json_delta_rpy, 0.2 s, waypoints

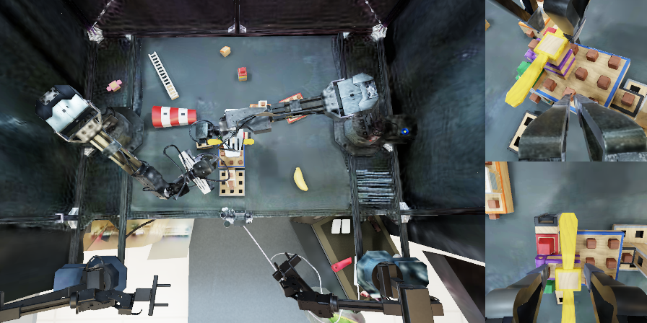R -65 13 128, 4 -1 -100, -100 1 -4, 40. L -127 78 122, 55 -64 -53, -82 -53 -21, 0. Camera -310 -5 1035, 19 -1 -98, -1 -100 1

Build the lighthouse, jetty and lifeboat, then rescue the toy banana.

{"right": {"position": {"x": 1.3, "y": 10.3, "z": 18.1}, "rotation": {"roll": 1.4, "pitch": 0.1, "yaw": 0.1}, "grip": 0.14}, "left": {"position": {"x": 0.1, "y": 0.0, "z": 0.2}}}
